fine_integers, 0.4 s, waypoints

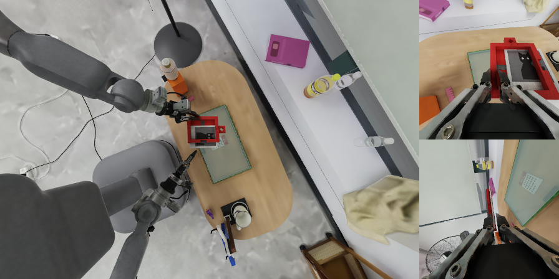R 347 65 195, 83 51 -23, -20 -10 -97, 11. L 417 205 180, 62 -33 -72, -32 -94 15, 14. Camera 411 54 841, 2 6 -100, 93 -37 0
34651,6460,19482,-16139,9174,-7063,1147,41653,20508,17996,26677,-3545,10227,1398

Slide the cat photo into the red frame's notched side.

35911,5638,19446,-16354,8583,-6527,1222,41713,20516,18047,26679,-3524,10235,0
